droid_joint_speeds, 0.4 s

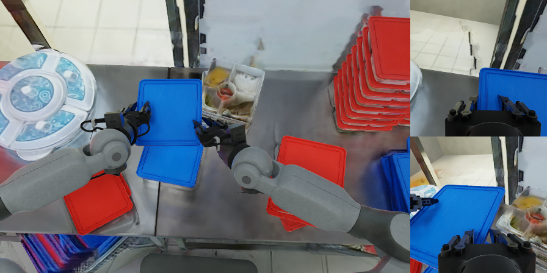R joints 22 44 -57 110 115 -22 39, 600 19 290, 66 49 -57, 48 -86 -19, 31. L joints -39 -36 77 -107 -126 7 -52, 647 201 289, 81 -3 -59, 8 -98 16, 37. Camera 117 -35 1261, 41 3 -91, 7 -100 0

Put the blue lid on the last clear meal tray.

[0.07, -0.02, -0.10, -0.04, 0.04, 0.05, -0.03, 0.66, 0.03, -0.09, 0.00, 0.09, 0.01, 0.01, 0.05, 0.60]
